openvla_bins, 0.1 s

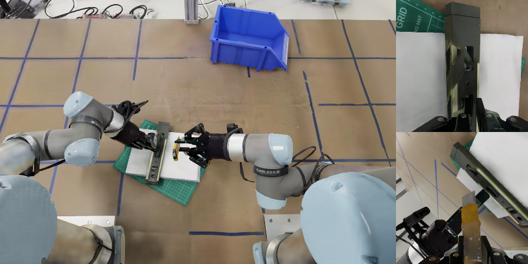R -54 40 808, -86 0 51, 16 94 29, 22. L -147 57 920, 57 42 71, 82 -16 -56, 10. Camera 916, 1 -43 -90

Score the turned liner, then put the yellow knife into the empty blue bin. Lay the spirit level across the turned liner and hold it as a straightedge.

136 111 132 142 127 110 1 128 127 128 129 121 132 73
